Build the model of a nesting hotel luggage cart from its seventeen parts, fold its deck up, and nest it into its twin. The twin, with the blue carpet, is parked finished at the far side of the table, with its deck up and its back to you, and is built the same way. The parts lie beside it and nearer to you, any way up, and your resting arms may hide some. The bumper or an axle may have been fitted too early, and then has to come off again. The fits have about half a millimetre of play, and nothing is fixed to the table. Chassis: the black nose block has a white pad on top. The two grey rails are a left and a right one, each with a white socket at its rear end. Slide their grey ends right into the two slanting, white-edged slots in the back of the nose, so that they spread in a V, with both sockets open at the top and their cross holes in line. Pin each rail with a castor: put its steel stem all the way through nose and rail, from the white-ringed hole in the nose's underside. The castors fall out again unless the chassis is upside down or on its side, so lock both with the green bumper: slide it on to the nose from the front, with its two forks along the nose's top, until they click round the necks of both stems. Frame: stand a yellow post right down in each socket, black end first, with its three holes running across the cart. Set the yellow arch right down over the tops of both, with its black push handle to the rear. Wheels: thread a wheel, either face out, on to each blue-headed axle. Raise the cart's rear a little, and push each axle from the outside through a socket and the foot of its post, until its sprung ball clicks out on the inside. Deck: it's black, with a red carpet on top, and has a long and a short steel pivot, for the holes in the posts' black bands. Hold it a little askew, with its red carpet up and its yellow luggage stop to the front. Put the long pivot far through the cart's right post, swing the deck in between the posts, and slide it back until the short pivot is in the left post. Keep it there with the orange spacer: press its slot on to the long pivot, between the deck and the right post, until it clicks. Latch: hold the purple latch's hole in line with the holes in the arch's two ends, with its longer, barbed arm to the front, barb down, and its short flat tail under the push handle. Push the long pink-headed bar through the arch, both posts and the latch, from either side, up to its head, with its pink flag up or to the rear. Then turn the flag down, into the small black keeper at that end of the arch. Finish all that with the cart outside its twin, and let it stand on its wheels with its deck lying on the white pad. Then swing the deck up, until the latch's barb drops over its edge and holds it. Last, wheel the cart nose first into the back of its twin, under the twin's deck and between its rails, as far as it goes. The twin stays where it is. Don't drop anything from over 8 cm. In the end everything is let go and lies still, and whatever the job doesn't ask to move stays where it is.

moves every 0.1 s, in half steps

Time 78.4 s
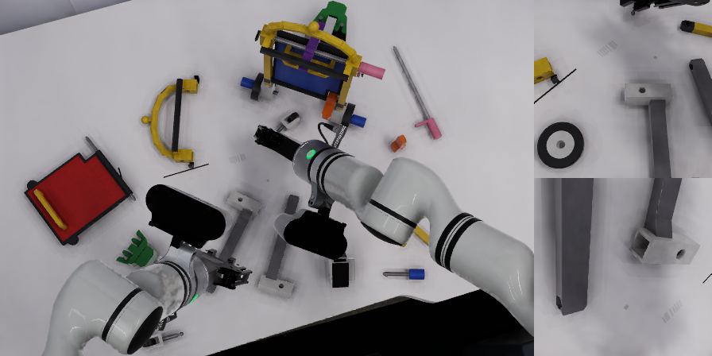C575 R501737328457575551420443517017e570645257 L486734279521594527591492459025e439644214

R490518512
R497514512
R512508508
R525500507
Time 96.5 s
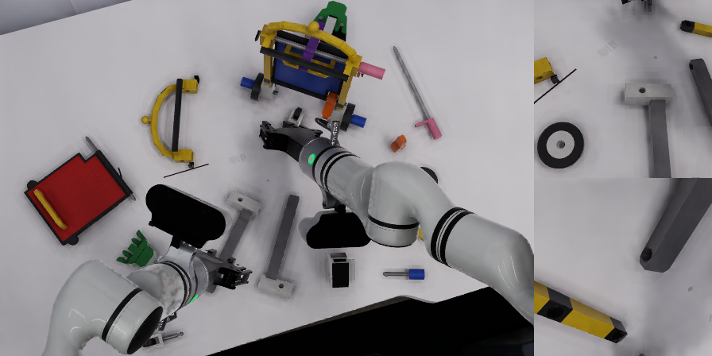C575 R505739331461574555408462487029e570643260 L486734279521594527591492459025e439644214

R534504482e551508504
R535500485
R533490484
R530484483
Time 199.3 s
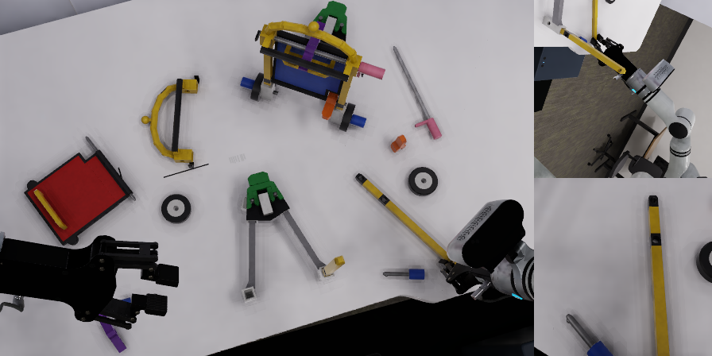C575 R568743282476594524570499571018e616644220 L480653261593535488535424555037e416615221

R496504501
R498500499500500500483
R500500500500500500483
R500500500500500500491
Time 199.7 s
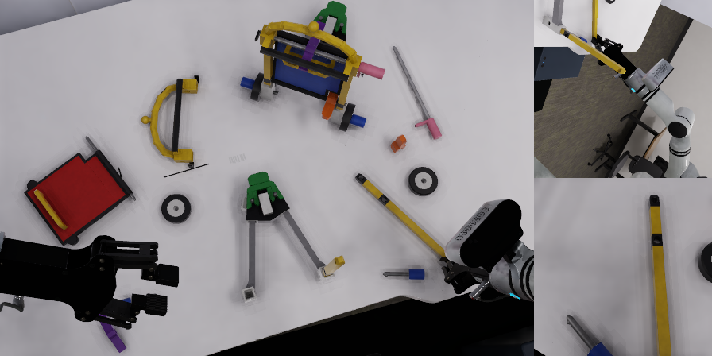C575 R568744282476594524570499572010e615644221 L480653261593535488535424555037e416615221

R500500500499500502491
R500500500499500502491
hold
hold
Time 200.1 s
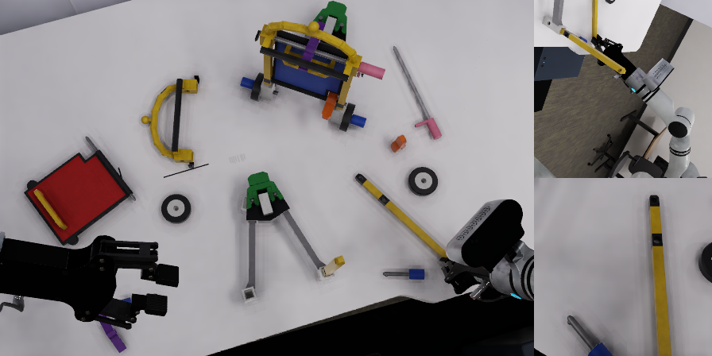C575 R568744282476594524570500571010e616644221 L480653261593535488535424555037e416615221

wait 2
R500482500
R500464500
R496446499504502501491
R495438496
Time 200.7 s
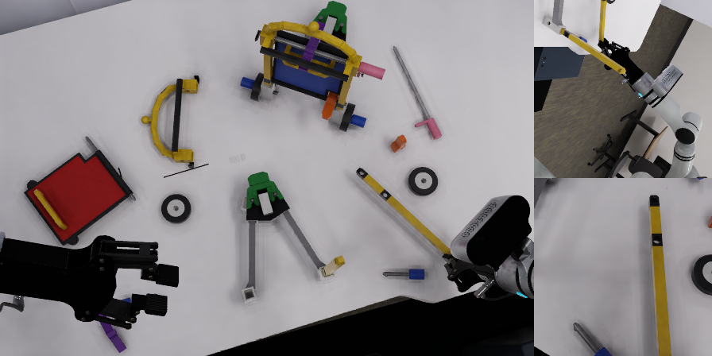C575 R567736282475594525570499571010e617643219 L480653261593535488535424555037e416615221

R482416491504506507491
R472400490506510514491
R451394482487528532491
R435396480467544545491
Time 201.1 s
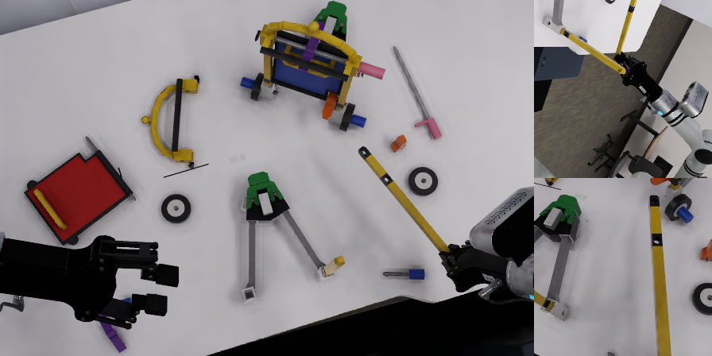C575 R560716279464590525580515558010e619641215 L480653261593535488535424555037e416615221

R426406484455548550491e488514530
R424418483447546550491e481520538
R422422482439546547491
R422424482436544544491
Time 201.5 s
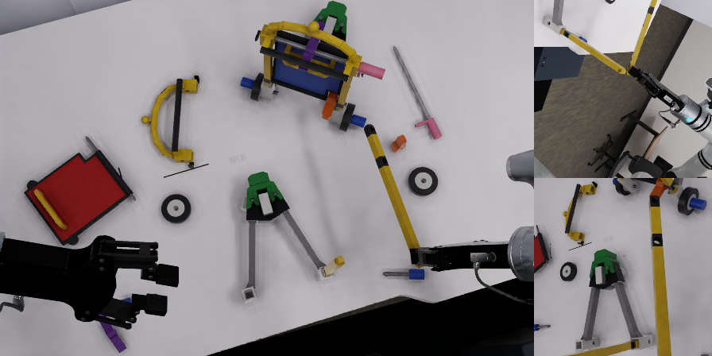C575 R545699276441580508581558512010e616644222 L480653261593535488535424555037e416615221

R421424484432540541491
R423424485429540538491
R425422485426536534491
R426422484424532533491
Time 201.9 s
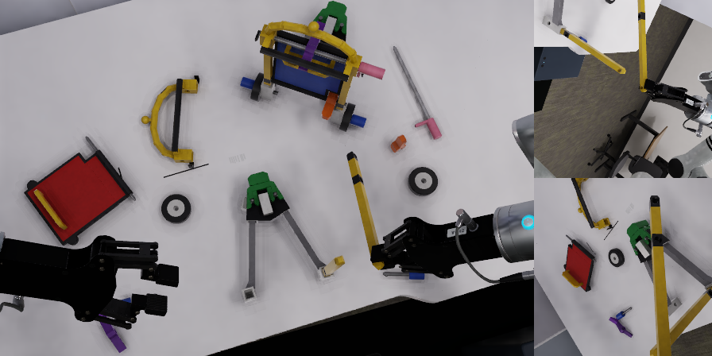C575 R530684273422562491558567455010e611647232 L480653261593535488535424555037e416615221

R416432483422530528491
R408442481418528525491
R390468476421526515491
R379494473421524507491
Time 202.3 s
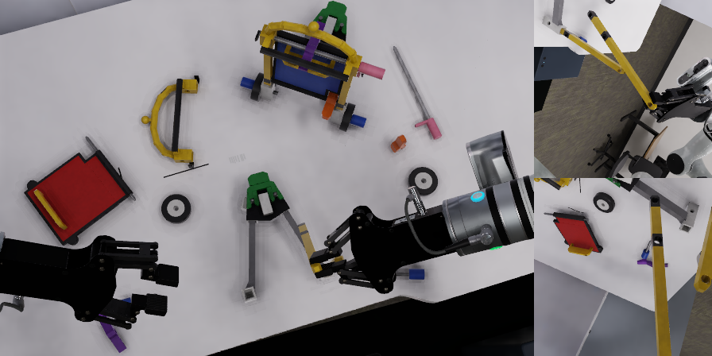C575 R511675269412542479536533413010e602650237 L480653261593535488535424555037e416615221

R392510476439518502491
R414518480454512500491e472506511
R445526489473508499491e496498513
R472532496484506498491
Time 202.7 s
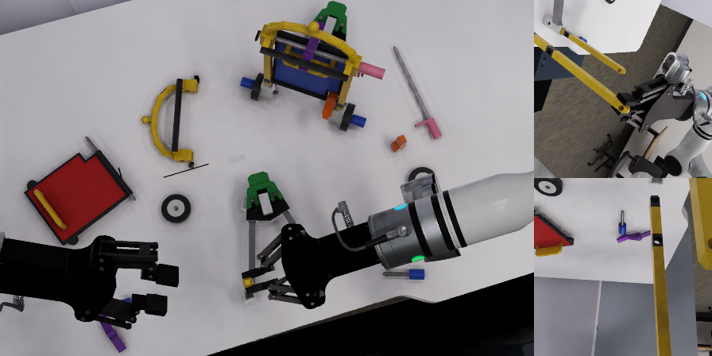C575 R496680266410535475528506404010e595651239 L480653261593535488535424555037e416615221

R489534501492502500491
R494532500
R498518501e516494511
R498504499e519494507
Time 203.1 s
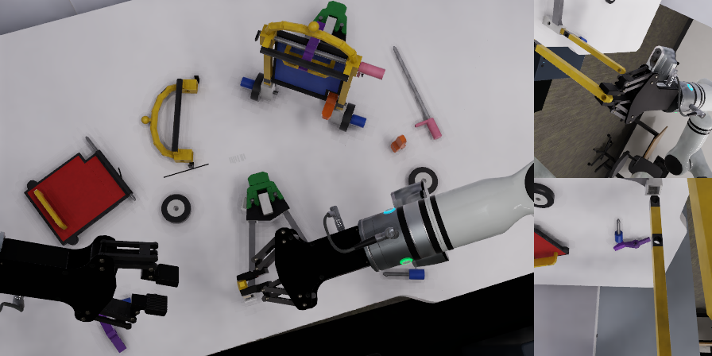C575 R495685266410534475528504404010e595651240 L480653261593535488535424555037e416615221

hold
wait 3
R500502500
R502504501500498500491
R502506501
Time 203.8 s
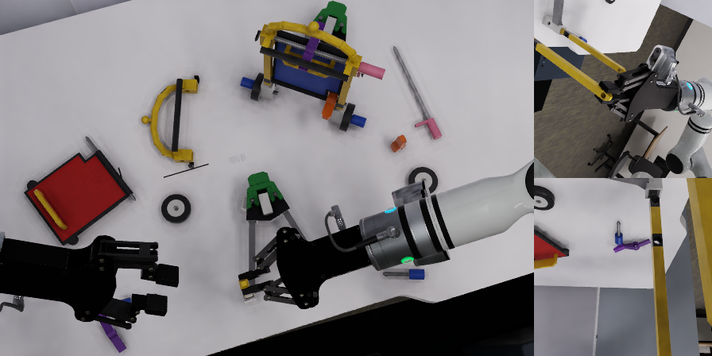C575 R495686266410535474529504404010e597651241 L480653261593535488535424555037e416615221

Re520490518
R500502500e522490519
R503506503
R501506502
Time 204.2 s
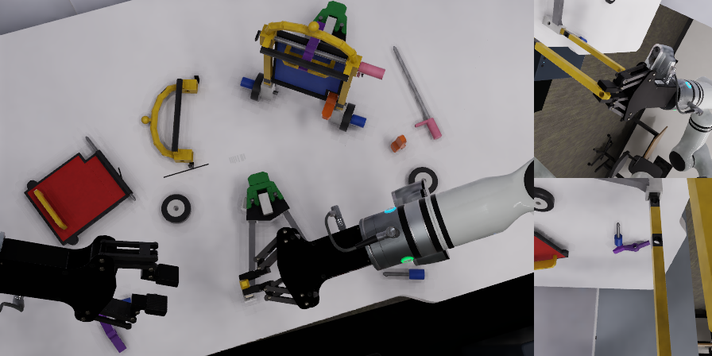C575 R495686266410535474529504404010e599649243 L480653261593535488535424555037e416615221

R500506500
R500504500e511494513
R498504499e512492516
R501506504
